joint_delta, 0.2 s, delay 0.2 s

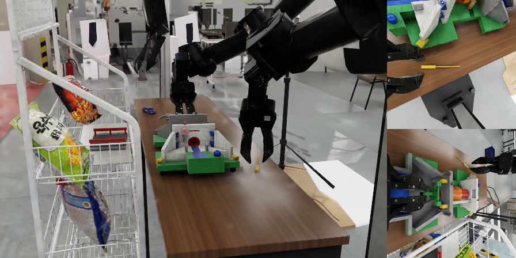R joints -30 -48 43 -68 -20 -7 66, 452 -205 69, 7 80 -60, 100 -9 0, 8. L joints -76 49 -105 -116 18 36 -47, 327 96 56, -13 -30 -95, -92 40 0, 27. Camera 698 1046 438, -20 -94 -29, -98 21 0

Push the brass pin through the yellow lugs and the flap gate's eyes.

R500508504503504502493492 L500500500500500500500501
